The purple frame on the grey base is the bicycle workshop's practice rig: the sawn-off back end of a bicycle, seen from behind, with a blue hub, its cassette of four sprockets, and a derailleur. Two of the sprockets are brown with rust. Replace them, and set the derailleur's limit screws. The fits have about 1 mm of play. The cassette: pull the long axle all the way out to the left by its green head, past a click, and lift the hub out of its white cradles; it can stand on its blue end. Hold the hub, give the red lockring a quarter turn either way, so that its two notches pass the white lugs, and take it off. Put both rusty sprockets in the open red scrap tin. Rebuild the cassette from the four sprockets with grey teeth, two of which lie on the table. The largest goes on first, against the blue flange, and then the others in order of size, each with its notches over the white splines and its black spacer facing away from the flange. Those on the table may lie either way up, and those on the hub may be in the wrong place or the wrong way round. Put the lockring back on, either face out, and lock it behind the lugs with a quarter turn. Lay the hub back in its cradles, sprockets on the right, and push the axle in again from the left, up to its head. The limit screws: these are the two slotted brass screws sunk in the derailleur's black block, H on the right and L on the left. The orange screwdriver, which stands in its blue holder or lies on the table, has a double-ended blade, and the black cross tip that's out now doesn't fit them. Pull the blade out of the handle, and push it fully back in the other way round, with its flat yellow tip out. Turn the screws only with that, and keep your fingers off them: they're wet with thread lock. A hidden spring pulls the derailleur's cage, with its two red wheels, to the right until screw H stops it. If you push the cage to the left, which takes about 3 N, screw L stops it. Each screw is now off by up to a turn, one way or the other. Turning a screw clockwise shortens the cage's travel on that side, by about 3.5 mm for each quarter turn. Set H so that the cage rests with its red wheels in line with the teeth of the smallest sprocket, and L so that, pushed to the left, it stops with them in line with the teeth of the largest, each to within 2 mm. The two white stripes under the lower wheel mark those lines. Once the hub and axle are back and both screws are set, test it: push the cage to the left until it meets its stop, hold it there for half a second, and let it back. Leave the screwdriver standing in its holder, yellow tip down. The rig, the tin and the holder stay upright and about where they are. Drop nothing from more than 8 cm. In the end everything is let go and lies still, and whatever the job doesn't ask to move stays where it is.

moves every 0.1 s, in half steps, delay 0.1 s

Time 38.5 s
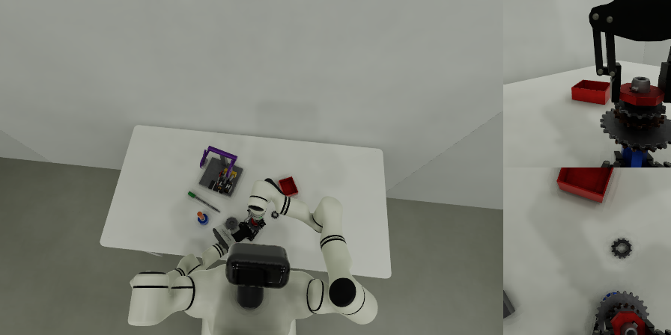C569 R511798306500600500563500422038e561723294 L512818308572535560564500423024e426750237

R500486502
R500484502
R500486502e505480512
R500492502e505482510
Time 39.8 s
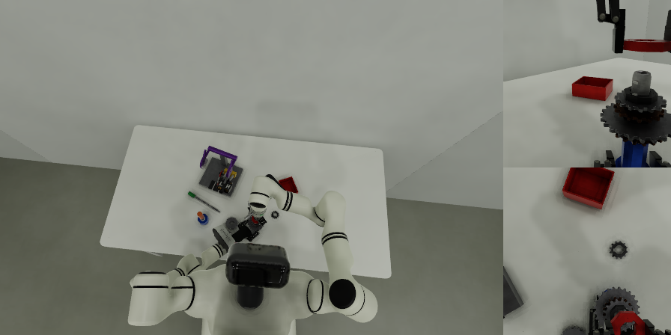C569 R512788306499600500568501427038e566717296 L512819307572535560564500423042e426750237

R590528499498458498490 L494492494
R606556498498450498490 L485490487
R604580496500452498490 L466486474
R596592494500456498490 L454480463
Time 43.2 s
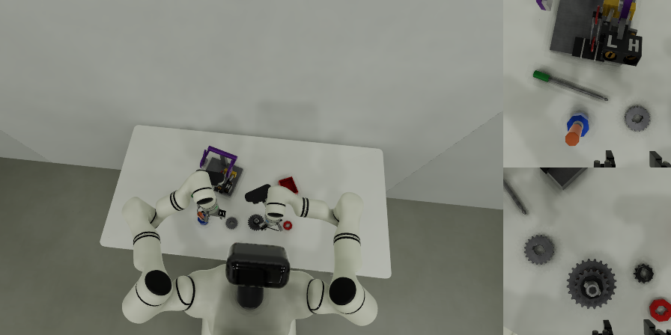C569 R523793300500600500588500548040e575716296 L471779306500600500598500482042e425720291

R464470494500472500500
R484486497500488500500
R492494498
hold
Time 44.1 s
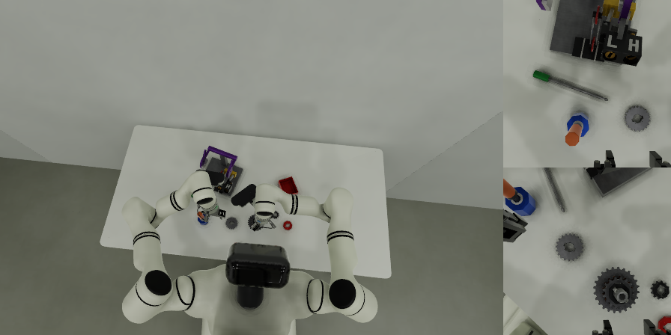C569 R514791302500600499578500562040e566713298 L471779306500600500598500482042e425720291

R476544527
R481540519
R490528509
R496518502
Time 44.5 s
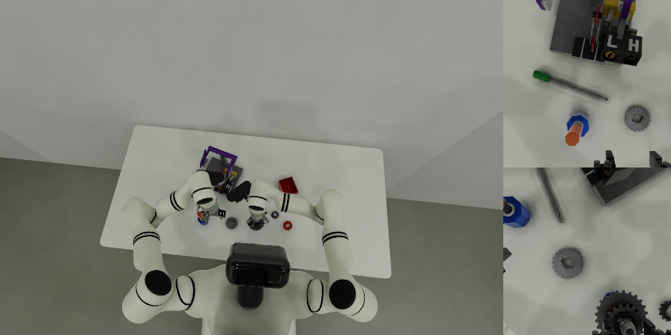C569 R510799306500600500579500562040e562716297 L471779306500600500598500482042e425720291

R500508498
R500504498
R500502498502498500460
R500502498502498500460
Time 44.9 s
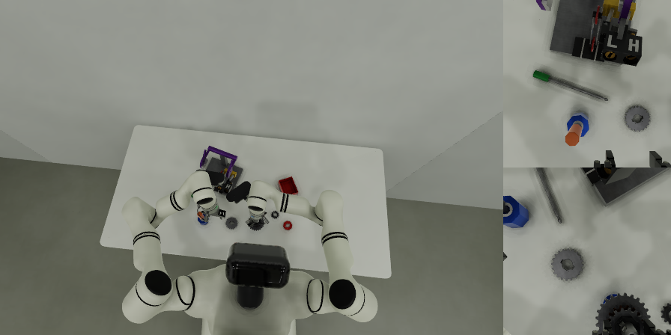C569 R510800306500600500578500562034e562716297 L471779306500600500598500482042e425720291

R500502500500498500473
R500502500500500500473
R500500500500500500473
hold
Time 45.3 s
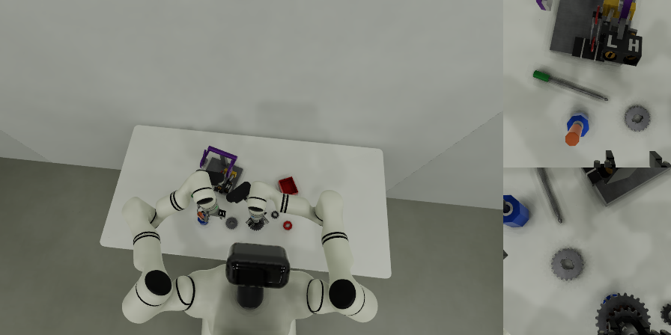C569 R510800306500600500578500563028e562716297 L471779306500600500598500482042e425720291

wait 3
R500496500
R500490500
R500474500
R500462500
R498454502
R500450502
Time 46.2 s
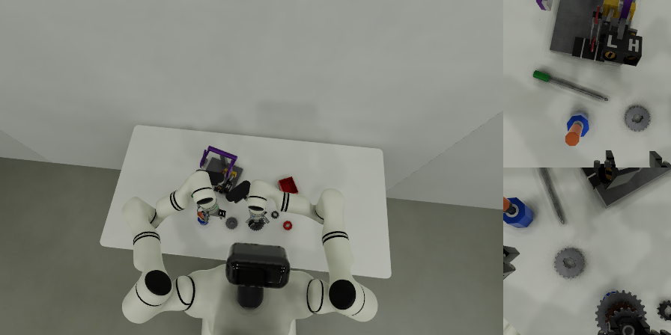C569 R510795306500600500578500563028e562714298 L471779306500600500598500482042e425720291

R511456509500506500490
R523466515500512500490
R550500527500524500490
R570530534500534500490
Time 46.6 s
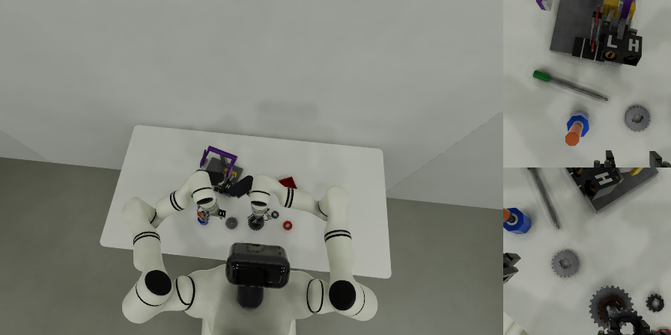C569 R515788308499600500583501556028e567711299 L471779306500600500598500482042e425720291

R591556543500544498490
R597568547500546500490
R603574548500548500490
R603574546500550498490
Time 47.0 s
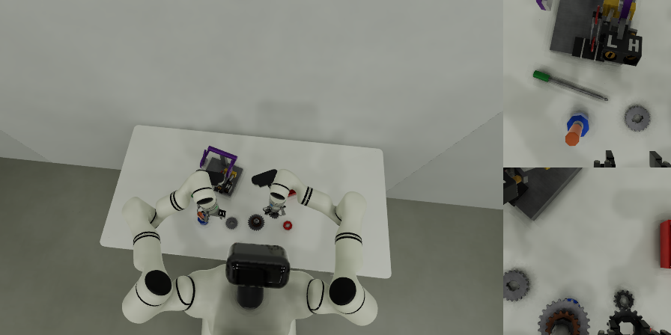C569 R531799317499600500595501531028e578716296 L471779306500600500598500482042e425720291

R592572541500546498490
R582570535500540500490
R555564523500526500490
R535556514500516500490e495532482
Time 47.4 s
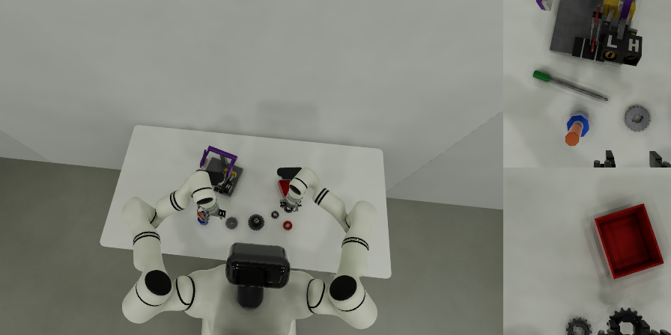C569 R550815325500600501600500500028e586723290 L471779306500600500598500482042e425720291

R508540504
R500526500
R496510500
hold
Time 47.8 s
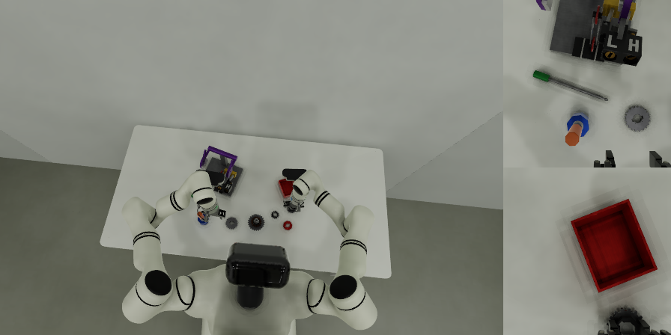C569 R551821326500600501600500497028e585726288 L471779306500600500598500482042e425720291

R500500500500500500514
R500500500500500500511
R500500500500500500509
hold
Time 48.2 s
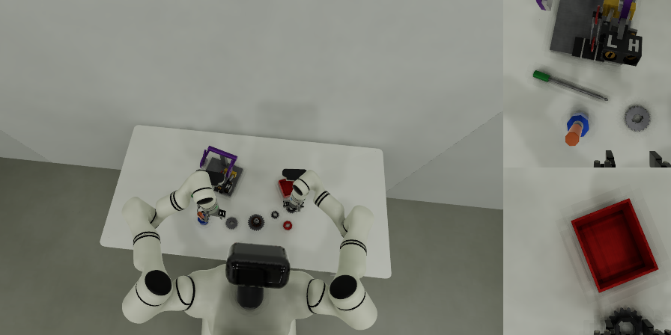C569 R551821326500600501600500497037e585726288 L471779306500600500598500482042e425720291

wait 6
R498484498500498500500
R496470494500496500500
R477446483500486500500
R460428470500476498500
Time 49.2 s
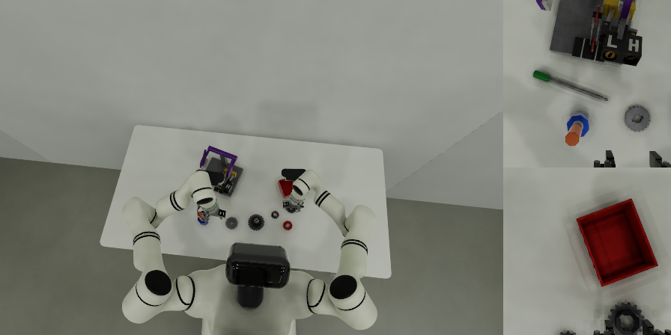C569 R549815324500600500600500502037e585724289 L471779306500600500598500482042e425720291

R435426454500462500500
R422430440500454500500
R416434433500450500500
R414434431500448500500
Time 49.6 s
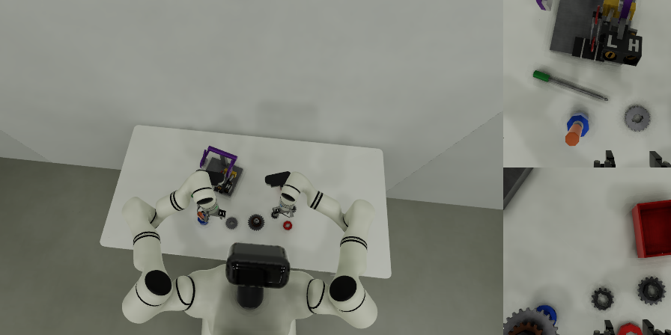C569 R533801312500600500595500532037e581720293 L471779306500600500598500482042e425720291

R418438435500452500500
R422442438500454500500e429486518
R441456457502466500500e443492511
R460472470502478500500
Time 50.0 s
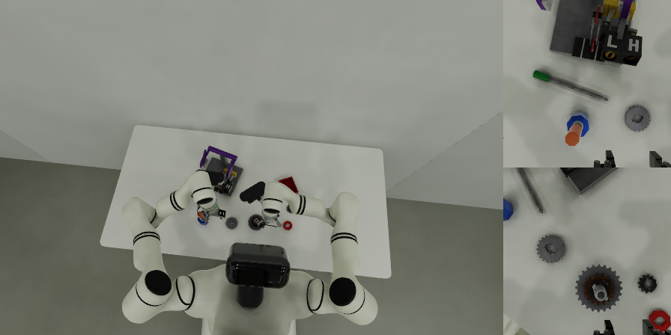C569 R519790300500600500581500559037e571717297 L471779306500600500598500482042e425720291

R483486487500490498500
R494494494
hold
hold
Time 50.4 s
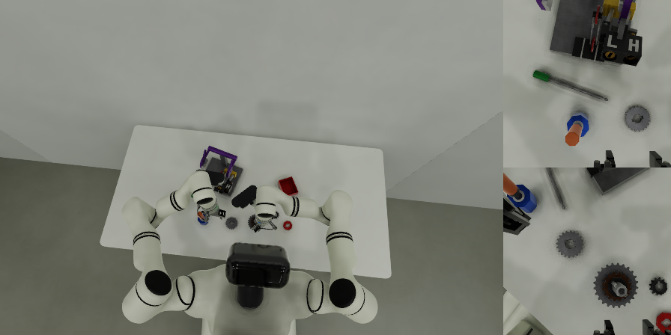C569 R516788299500600500578500562037e567716297 L471779306500600500598500482042e425720291

hold
R496510506
R491520513
R479540525
R472554534
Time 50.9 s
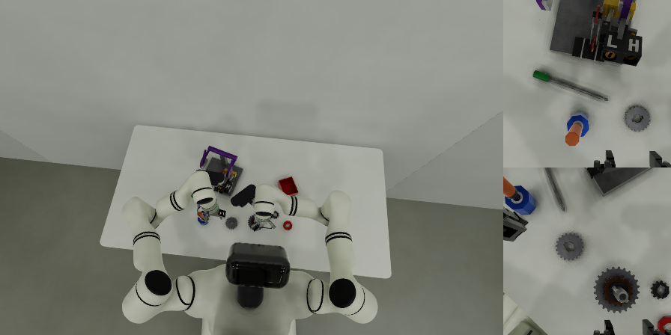C569 R514792302500600500578500563037e565717297 L471779306500600500598500482042e425720291

R478554527500498500500
R483548519
R493534510
R498520504
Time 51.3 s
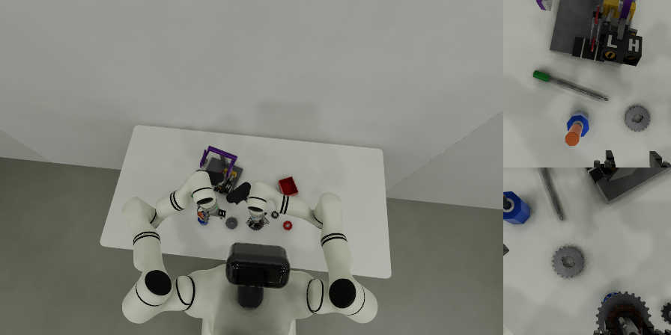C569 R511801306500600500577500563037e561719296 L471779306500600500598500482042e425720291

R500510500
hold
R500502500502500500462
R502500502502500500462
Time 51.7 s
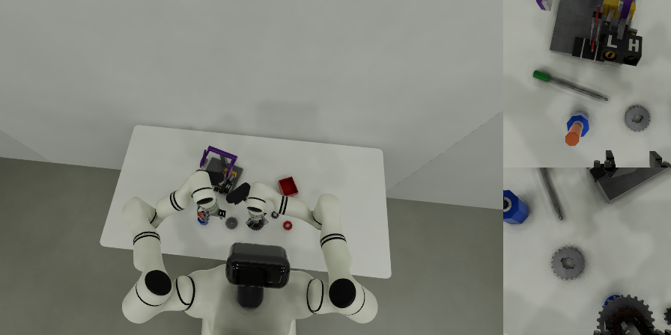C569 R510802306500600500578500563028e561720295 L471779306500600500598500482042e425720291

R502500500500500500473
R502500500500500500473
R500500500500500500473
R500500500
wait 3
R500494500 L501500490496504492500
R500488500 L501502480493508482500
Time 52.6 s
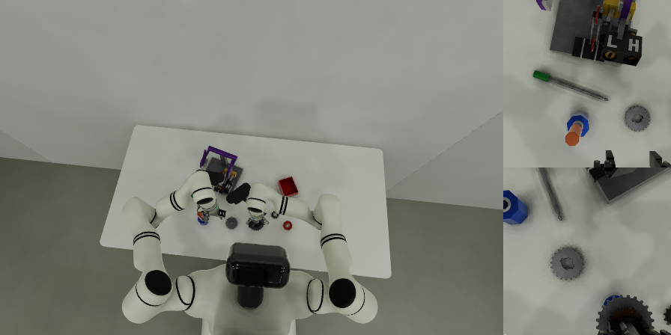C569 R510802306500600500577500563028e561720295 L471779305502600499598498481042e422721289

R500474502 L500506458486512467500
R500464502 L501510440481516453500e407524421
R500456504 L498512428477516445500e408530397
R500454502 L494512424477518443500
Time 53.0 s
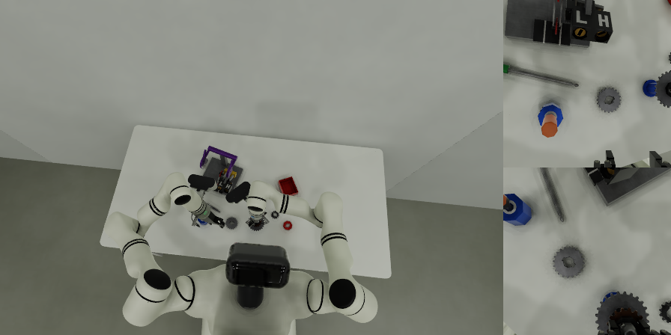C569 R511796306500600500577500563028e561717297 L473780295532594485588465468042e411726277

R500450506 L498514422475518443500
R504448508500498500490 L504512424475518445500
R522464531504486500490 L523510453486518467500
R537482550506474500490 L539510478499520486500
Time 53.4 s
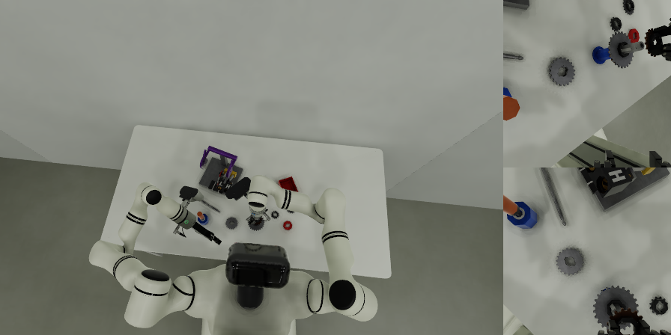C569 R512787308500600500574500568028e564713298 L473783281557575466566434464042e406731265

R560514573506462500490 L563510516521526513500
R573536588506454498490 L575512546534526536500
R586546597508456496490 L588506561544530542500
R582546597508454498490 L588508565545530546500
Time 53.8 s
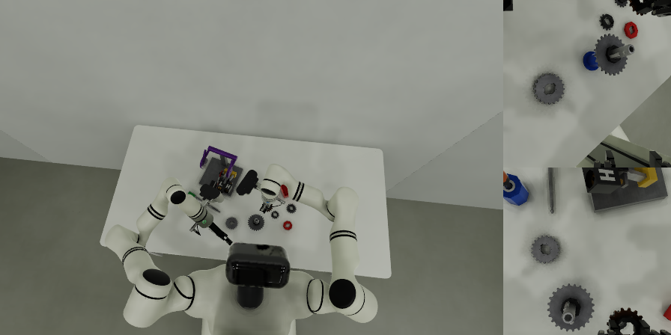C569 R525792325500600505546495589028e572711299 L486786288535590474569456443042e419729278

R582548595508454498490 L586504561543530544500
R580546594508454498490 L583502555540530542500
R571540580506462500490 L562502538530522530500
R560536567506470500490 L545500523519516521500
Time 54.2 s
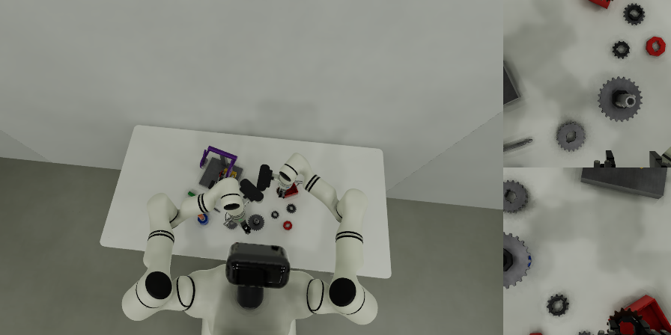C569 R541802343499599510512490599028e577712298 L501788299505600496565494424042e443721295

R539534544504480500490 L519500511509506512500
R523536525502488500490 L510498499
R507540510500494500490
R502544502
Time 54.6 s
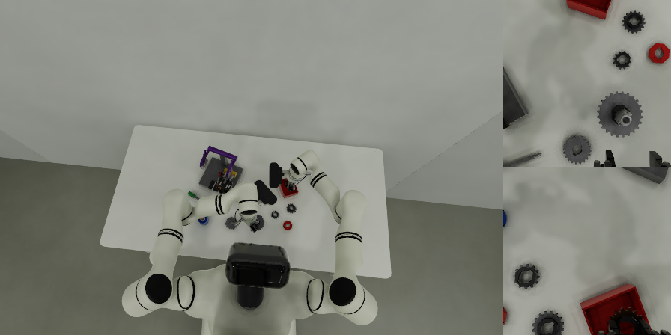C569 R547808350498599512501488599028e576714297 L503788300500600499563500423042e452718296

R498542498 Le496488506
R498540498 Le494486508
R500532498 L500498504
R498522498
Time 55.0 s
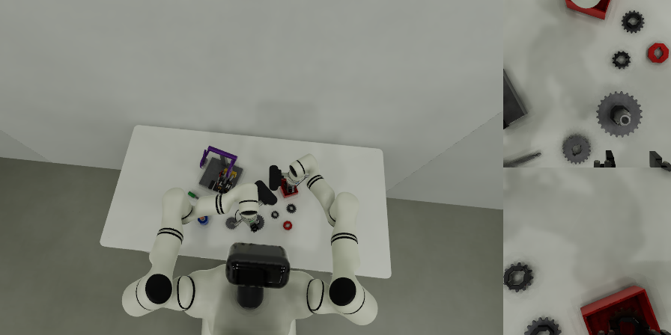C569 R547817350498599512501488599028e572718296 L503788300500600500563500422042e452717297

R500510498
hold
R498500500500500500514
R500500500500500500509
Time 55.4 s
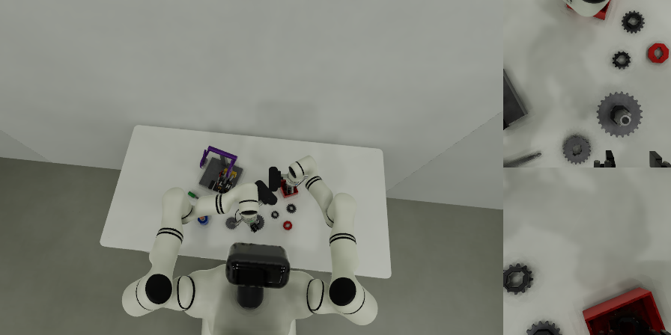C569 R547818350498599512501488599028e571719296 L503788300500600499563500422042e452717297

R500500500500500500506
hold
hold
hold
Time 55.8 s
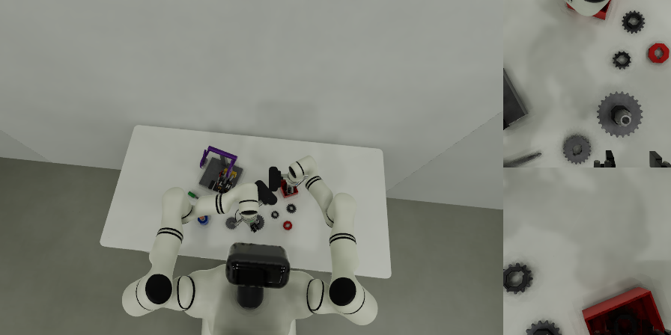C569 R547818350498599512501488599036e572718296 L503788300500600499563500422042e450717297

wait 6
R500488500 L502502502502508494500
R500476500 L506504504503516488500
R502450496500500502500 L509506510507528478500
R503432488500500504500 L513508513510540469500
R508430459499504514500 L513512515510544465500
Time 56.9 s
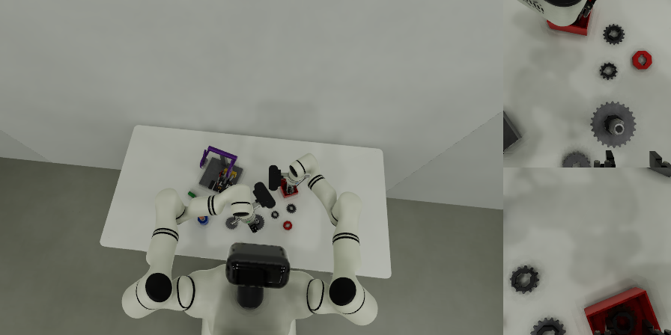C569 R546809348496599512501488599036e580716295 L506789301515599503544496410042e442719295

R510436433497506522500 L515512517510548463500
R519446405496510528500 L515512517510546461500
R516452391496512534500 L515512513508546461500
R517456383496512536500 L511522511506536470500
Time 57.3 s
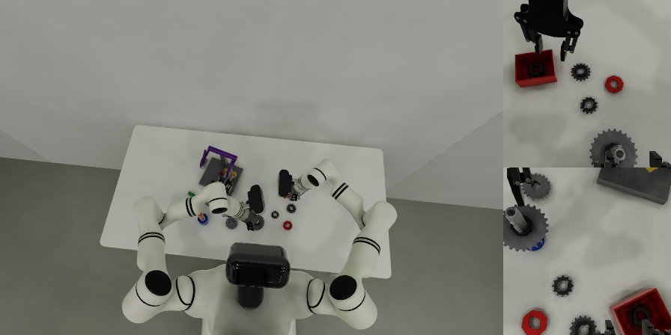C569 R546797331476597510509492599036e601714284 L511791304542591499504497400042e428724290

R517454385496512536500 L509528512504526474500
R516456391496512534500 L506538504503516484500
R514460397494512530500e561510368 L502546500500504494500
R512472423495508522500e536510400 L504544496
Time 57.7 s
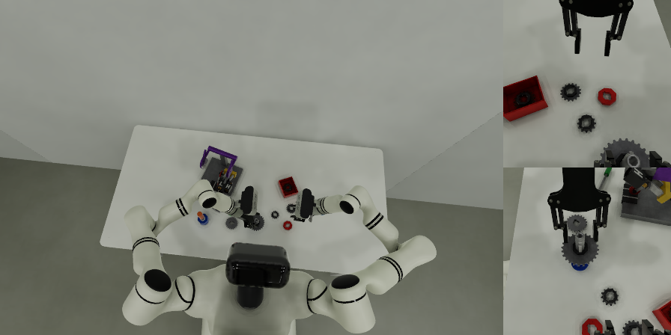C569 R548787309454588511518497598036e619715263 L512798306552585495491500400042e423728284

R509484445497506514500 L504538498
R505492476498504506500 L504524496
R502498492 L502514496
L502506498
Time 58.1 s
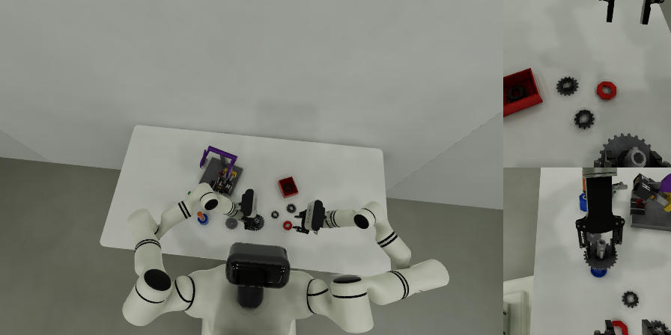C569 R549785302449585511521500598036e622716251 L512803306553585495491500400042e424731283

L502504498e504510492
L502502498500500498460e504510494
L502502498498500498460
L500500498498500500470
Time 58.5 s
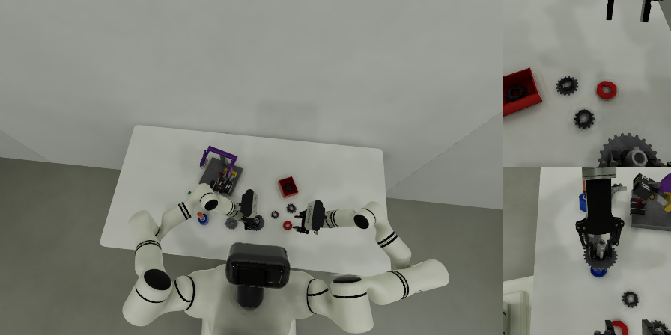C569 R549785302449585511521500598036e623716251 L512804306553585495491500400028e425732282

L500500498500500500473
L500500498500500500473
L500500498500500500473
hold
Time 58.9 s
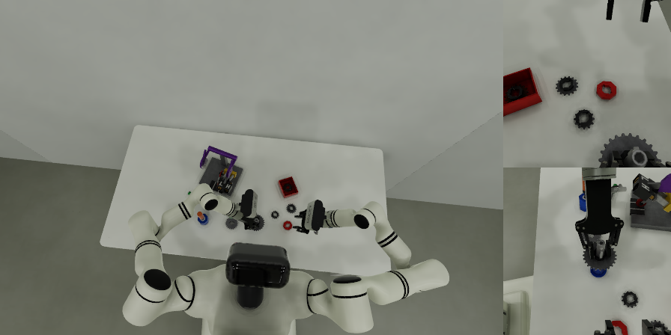C569 R549785303449585511521500598036e622716253 L512804306553585495491500400028e424732282

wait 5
R480502499 L500494500
R458506500 L500490500
R418508499 L500476504
R392510500 L500464506
R404506500 L500458506
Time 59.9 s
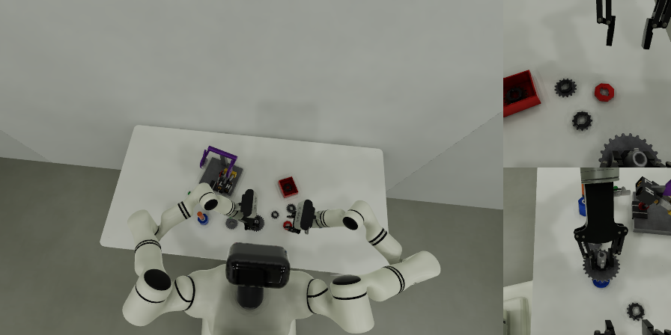C569 R535787303449585511523501597036e618720258 L512800305553585495491499400028e424731283

R432506500 L498458504
R468504500 L498454504
R488502497e490514501 L498452504
Re496510494 L490450507
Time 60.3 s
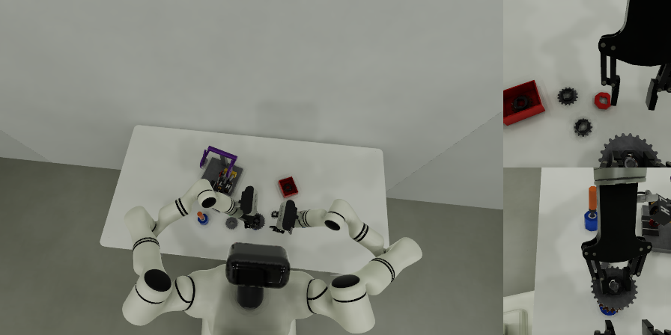C569 R527787303449585511521500598036e612724265 L512791305553585494491499400028e422727285

L482448507
L448458509
L420468509
L386486511
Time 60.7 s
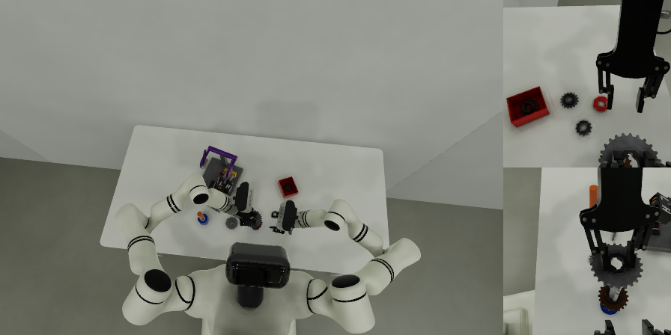C569 R527788302449585511521500598036e612725265 L503782306553585494490500401028e415723284

L374492509e422492440
L372498509e432494438
L382498505
L412500503
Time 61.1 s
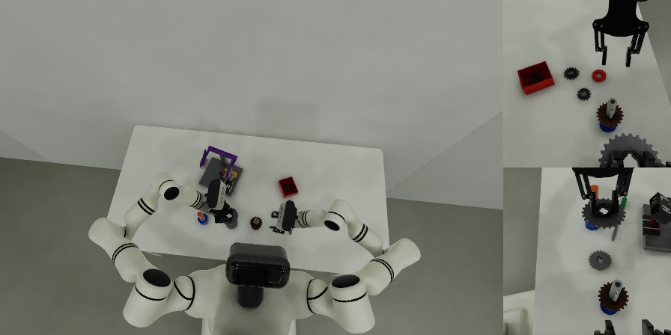C569 R527788302449585511521500598036e612725265 L480781307553584494489500401028e403720275

L440500503
L472498502
L488498505
hold
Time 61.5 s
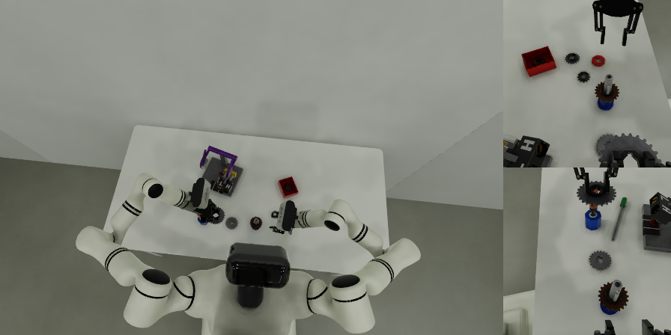C569 R527788302449585511521500598036e612726265 L472781307553585495491500400028e398719270

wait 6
R486502503500498502500
R474506505500494502500
R449512511500490500500
R427518516500486500500
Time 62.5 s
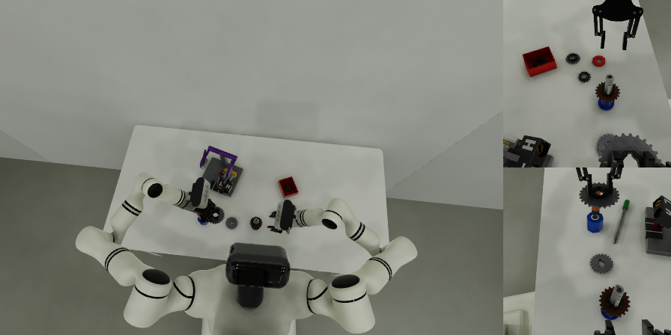C569 R523789303448585510518500598036e609727267 L472781308553585495491500400028e398718270

R427528512500484500500
R439538512500486500500
R464550506500492500500
R484556501
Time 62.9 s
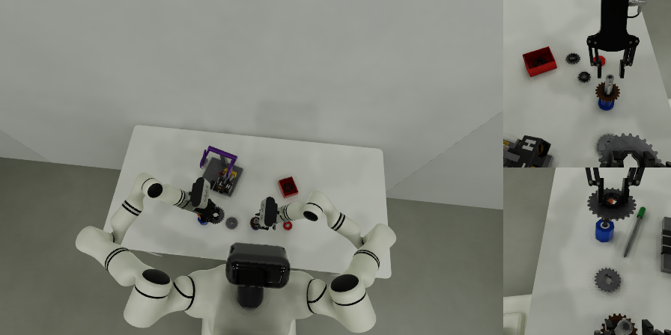C569 R509796307447585505508499600036e599731275 L472781308553585495491500400028e398718270

R498554498
R498546498
R500530498e489520485
R500518498e493514488
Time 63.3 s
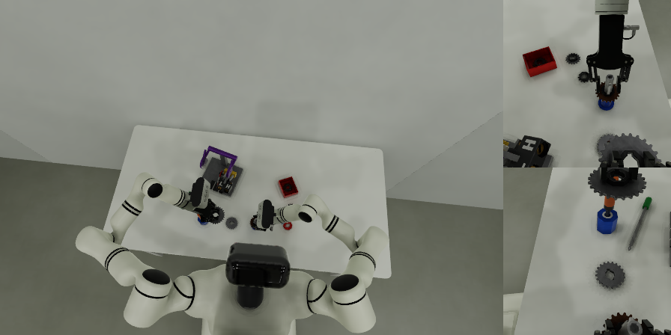C569 R509805306447585505508499600036e596735273 L472781308553585495491500400028e398718270

R500508500
hold
R500500498500500500464
R500500500500500500464
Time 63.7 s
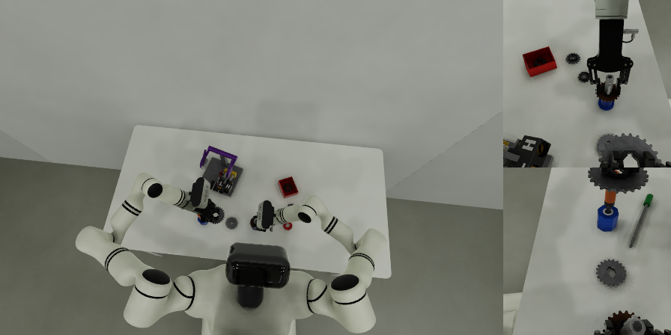C569 R509806306447585505508500600028e595736272 L472781308553585495491500400028e398718270

R500502500500500500473
R500502500500500500473
R500500500500500500473
hold
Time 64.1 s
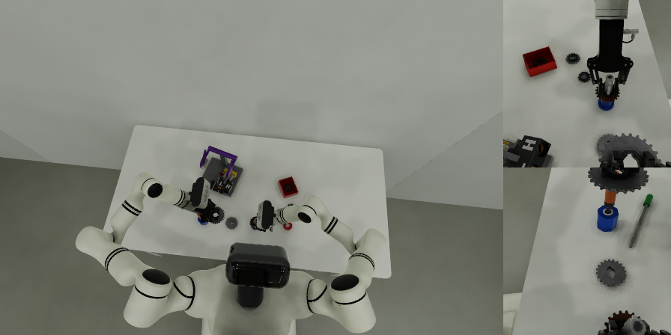C569 R509806306447585505508500600027e596736272 L472781308553585495491500400028e399719271

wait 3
R500494500 L522506499
R500490500 L544510499
R500476500 L582516495500500498490
R500464502 L608522498
R500458502 L598518494
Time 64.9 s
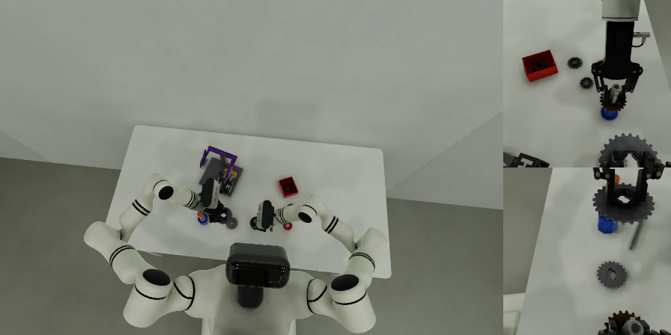C569 R509803306447585504508500600027e596735273 L482783308552585496493499400028e403721274

R502458502 L572510496
R500456502 L534506498
R500456504 L514502499
R500452504
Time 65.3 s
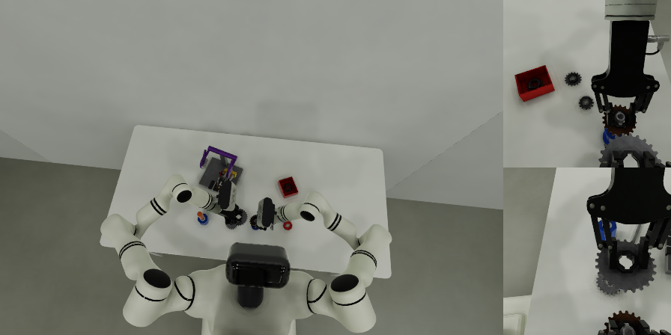C569 R509794306447585504508500600027e597731276 L494785307553585495492500400028e410724279

R502448504
R511456515500506500490
R522468529500512500490
R543496554502526500490
